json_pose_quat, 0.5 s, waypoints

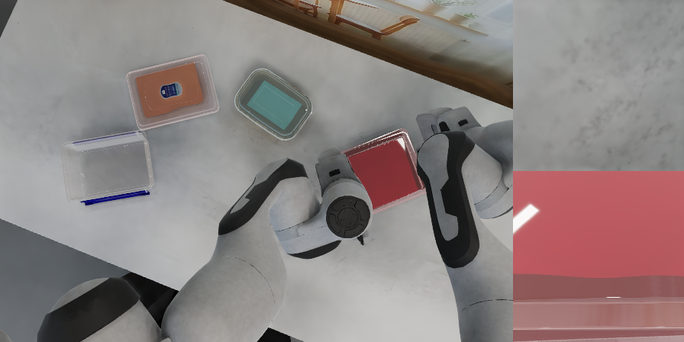R 695 -319 51, -9 26 -96, 70 70 13, 22. L 553 -176 49, 26 -9 -96, 70 70 12, 20. Camera 438 -14 973, 8 4 -100, 40 -92 0
{"right": {"position": [0.695, -0.319, 0.051], "rotation": [0.091, -0.371, -0.918, -0.105], "gripper": 0.022}, "left": {"position": [0.553, -0.176, 0.049], "rotation": [0.136, 0.386, 0.912, 0.009], "gripper": 0.020}}

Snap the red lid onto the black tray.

{"right": {"position": [0.690, -0.314, 0.049], "rotation": [0.091, -0.372, -0.918, -0.103]}, "left": {"position": [0.557, -0.180, 0.050], "gripper": 0.022}}
